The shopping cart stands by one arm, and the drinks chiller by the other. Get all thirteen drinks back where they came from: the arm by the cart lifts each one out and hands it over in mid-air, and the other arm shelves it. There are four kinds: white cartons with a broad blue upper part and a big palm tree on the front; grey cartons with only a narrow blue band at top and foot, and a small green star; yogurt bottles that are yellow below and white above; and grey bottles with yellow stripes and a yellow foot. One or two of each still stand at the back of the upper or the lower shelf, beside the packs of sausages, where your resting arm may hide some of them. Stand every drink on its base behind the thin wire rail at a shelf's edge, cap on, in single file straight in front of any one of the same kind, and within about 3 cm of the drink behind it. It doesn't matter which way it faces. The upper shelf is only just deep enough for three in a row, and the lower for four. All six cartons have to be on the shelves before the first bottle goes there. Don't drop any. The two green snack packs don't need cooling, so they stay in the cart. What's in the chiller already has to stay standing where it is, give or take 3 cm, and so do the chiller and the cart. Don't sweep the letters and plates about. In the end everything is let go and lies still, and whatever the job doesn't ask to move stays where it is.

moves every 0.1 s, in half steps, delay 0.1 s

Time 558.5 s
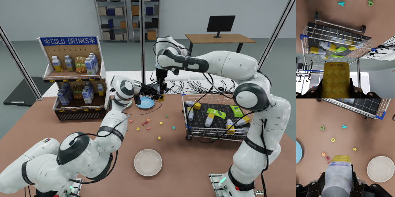C538 R526643455500600500524500403059e613584373 L529651455585549521475501597046e446626324

R522490503498502500514 L468492494
R547480514 L438492491
R585474522 L383490484500496500490
R617470524498500498500 L333490474500496502490
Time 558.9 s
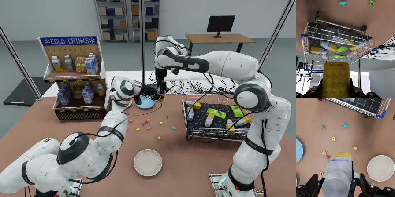C538 R527641455499600501524502403080e614583372 L528651455585549521475501597046e446625323

R641498517496492498500 L293486478498486506490
R656528508496484498500 L271486481496478510490
R660562496496476498500 L262486490494470510490
R659586490498472500500 L262488498491466512490e462456450
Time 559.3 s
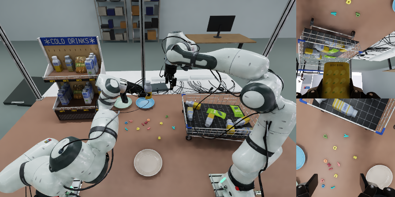C538 R544639460500600501529501404080e620581367 L502646458582550530466500594046e444623318

R659598486498470500500 L263492504489464511490e468462464
R659600482498470500500 L267496508488462509490
R657598482498468500500 L269496512486460507490
R653594482498468502500 L271500515486458507490
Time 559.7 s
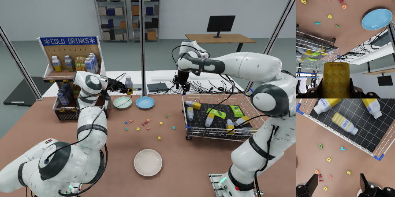C538 R566652462501600501544500410080e626577358 L469639462572553545448498585046e441619314

R651592484500468502500 L269502518488456507490
R649592483500468502500 L269502522488456507490
R647590483500468502500 L266504524490454507490
R647590483500468502500 L266504526490454507490
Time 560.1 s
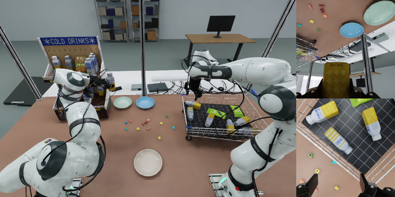C538 R588665462501600500558500419080e631576352 L437634467560554559430499572046e441617318

R647588485500466502500 L266506526490454505490
R647588485500466500500 L266506524490454503490
R647588487500466500500 L268506524492454502490
R647590487500466498500 L268506524492456500490
